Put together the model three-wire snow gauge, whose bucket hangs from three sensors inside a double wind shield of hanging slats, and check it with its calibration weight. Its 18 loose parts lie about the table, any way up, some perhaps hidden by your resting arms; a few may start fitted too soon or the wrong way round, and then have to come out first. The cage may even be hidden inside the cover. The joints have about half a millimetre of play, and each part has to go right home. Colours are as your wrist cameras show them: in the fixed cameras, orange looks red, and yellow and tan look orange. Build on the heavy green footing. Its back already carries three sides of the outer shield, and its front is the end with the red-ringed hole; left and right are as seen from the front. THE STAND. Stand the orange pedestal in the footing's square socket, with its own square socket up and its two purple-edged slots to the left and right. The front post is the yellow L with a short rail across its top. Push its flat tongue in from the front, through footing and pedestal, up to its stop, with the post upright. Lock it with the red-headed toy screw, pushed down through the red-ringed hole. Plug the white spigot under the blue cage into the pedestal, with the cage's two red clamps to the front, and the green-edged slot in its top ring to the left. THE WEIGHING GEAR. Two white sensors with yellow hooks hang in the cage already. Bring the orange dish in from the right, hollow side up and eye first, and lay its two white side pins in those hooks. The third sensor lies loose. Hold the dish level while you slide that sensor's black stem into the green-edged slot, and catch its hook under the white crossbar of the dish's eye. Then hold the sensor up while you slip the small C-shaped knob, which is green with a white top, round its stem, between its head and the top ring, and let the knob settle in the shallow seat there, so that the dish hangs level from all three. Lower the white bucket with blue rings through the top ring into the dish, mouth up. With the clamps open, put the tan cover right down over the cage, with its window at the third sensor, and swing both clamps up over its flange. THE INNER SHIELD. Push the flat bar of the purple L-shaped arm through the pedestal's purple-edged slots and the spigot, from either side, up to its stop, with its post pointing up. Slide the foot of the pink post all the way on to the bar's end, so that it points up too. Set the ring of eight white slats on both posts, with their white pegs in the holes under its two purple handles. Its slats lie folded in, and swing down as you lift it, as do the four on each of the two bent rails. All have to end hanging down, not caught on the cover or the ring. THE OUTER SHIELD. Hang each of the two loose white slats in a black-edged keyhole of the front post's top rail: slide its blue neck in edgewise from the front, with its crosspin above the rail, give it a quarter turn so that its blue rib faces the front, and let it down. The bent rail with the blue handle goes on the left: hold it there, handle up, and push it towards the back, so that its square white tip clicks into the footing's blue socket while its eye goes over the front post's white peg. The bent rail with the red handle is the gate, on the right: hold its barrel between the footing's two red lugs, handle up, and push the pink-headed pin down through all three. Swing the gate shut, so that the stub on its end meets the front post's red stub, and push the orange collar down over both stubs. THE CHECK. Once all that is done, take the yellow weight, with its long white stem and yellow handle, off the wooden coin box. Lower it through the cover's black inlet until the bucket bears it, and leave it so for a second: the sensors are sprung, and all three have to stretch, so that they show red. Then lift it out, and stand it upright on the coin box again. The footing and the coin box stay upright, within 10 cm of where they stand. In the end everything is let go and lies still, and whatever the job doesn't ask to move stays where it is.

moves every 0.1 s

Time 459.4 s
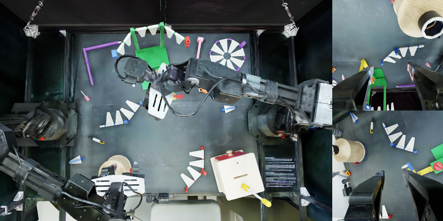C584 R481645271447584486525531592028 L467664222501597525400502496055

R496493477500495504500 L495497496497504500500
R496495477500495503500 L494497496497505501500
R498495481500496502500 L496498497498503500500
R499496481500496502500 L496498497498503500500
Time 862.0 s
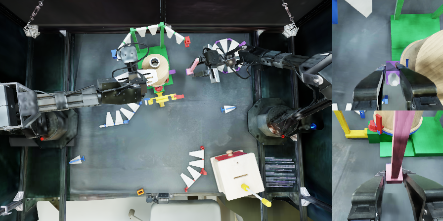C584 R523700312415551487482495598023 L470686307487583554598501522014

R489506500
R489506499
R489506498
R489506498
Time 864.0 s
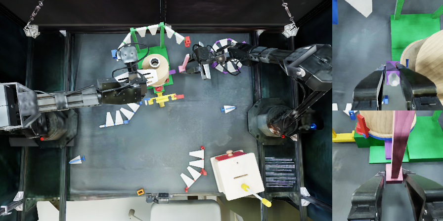C584 R515704316415550486482497598023 L470686307487583554598501522014

R496502495
R496501495
R496501495
R497501495
R498500497
hold
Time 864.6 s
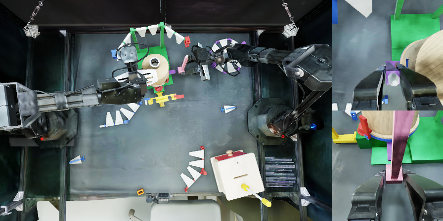C584 R515705315415550485481498598023 L470686307487583554598501522014

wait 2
R499500499
R497500499499500501490
R495500498
R495499499499501502490
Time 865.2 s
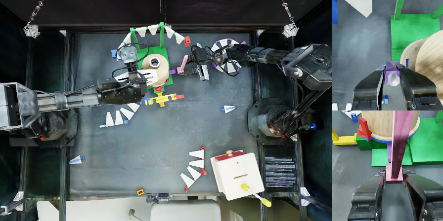C584 R514705314414549485482499598023 L470686307487583554598501522014

R496499499
R498499500
hold
hold
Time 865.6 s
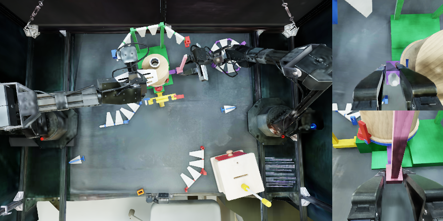C584 R513704314414548485483500599023 L470686307487583554598501522014

hold
hold
hold
R499499499
R498499498
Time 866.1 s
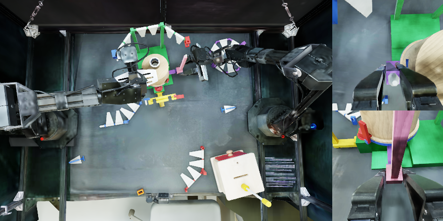C584 R513704314414548485482500598023 L470686307487583554598501522014

R498499499
hold
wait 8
R499499501
R498499501
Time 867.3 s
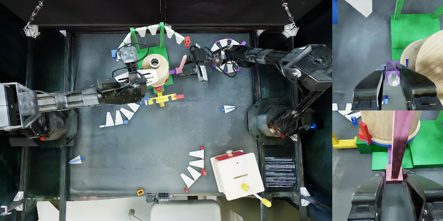C584 R512704314414548485482499598023 L470686307487583554598501522014

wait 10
R501500499
R503499499
R502500499
R502500498
R502500498
R502500498
R502500498
R502500498
R502500498
R502500499
hold
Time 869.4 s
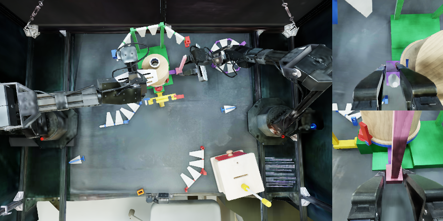C584 R512704314414548485482500598023 L470686307487583554598501522014

hold
hold
hold
hold
hold
R501500502
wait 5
R500500502
R500500502
R500500502
R500500503
R500500503
R500500503
R499500502
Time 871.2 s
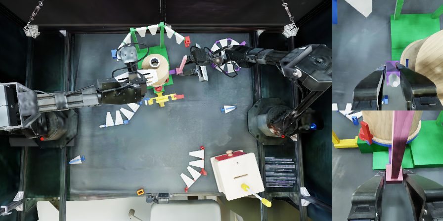C584 R512704314414548484482499598023 L470686307487583554598501522014

hold
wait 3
R499501500
R498501500
R498501500
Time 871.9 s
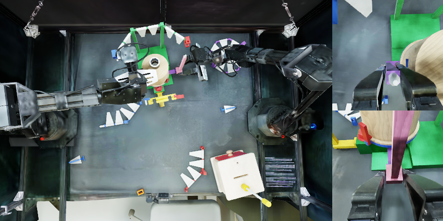C584 R512704314414548485482499598023 L470686307487583554598501522014

R498500499
R498501499
R498501499
R498501499
R498501499
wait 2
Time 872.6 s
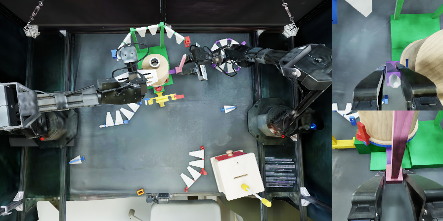C584 R512704315414548485483499598023 L470686307487583554598501522014

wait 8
R501500498
R503500497
R503500496
R503499497
R503499497
R503499497
R503500497
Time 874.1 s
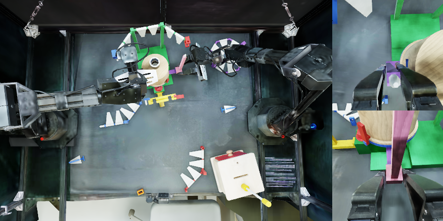C584 R512704315413548485483499599023 L470686307487583554598501522014

R503500497
R502499498
R502499499
hold
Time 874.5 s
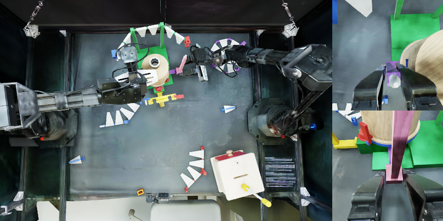C584 R512704314414548485482500598023 L470686307487583554598501522014

hold
hold
hold
hold
R500500502
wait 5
R499500501
R498500501
R498500502
R498500502
hold
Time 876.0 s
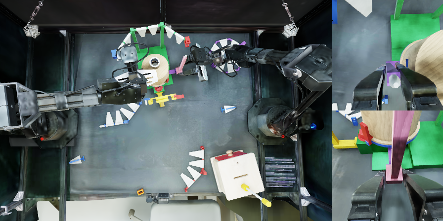C584 R512704314414548485482499598023 L470686307487583554598501522014

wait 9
R499499499
R498500499
R498500499
R498500499
R499500498
R499500498
R499500498
R499500498
hold
hold
hold
hold
hold
hold
R501500499
R502499499
R503499499
R503499499
R502499498
R502499498
R503499499
R502499499
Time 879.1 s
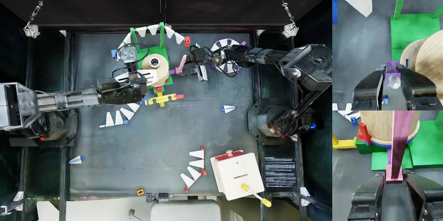C584 R512704314414548485482500598023 L470686307487583554598501522014

hold
hold
hold
hold
